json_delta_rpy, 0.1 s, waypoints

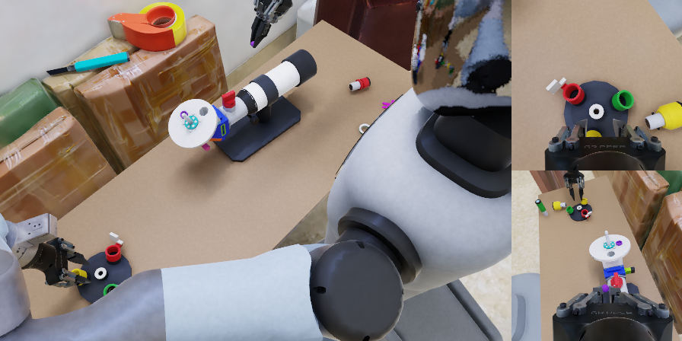R 470 -139 797, 0 57 -82, 96 -22 -16, 11. L 438 423 531, -14 -23 -96, -87 50 0, 40. Camera -15 357 1415, 36 -37 -86, -72 -70 0

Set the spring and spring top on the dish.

{"right": {"position": {"x": 42.1, "y": 33.5, "z": -38.5}, "rotation": {"roll": -8.7, "pitch": 0.6, "yaw": 9.2}, "grip": 0.00}, "left": {"position": {"x": -0.8, "y": 0.6, "z": -0.3}}}
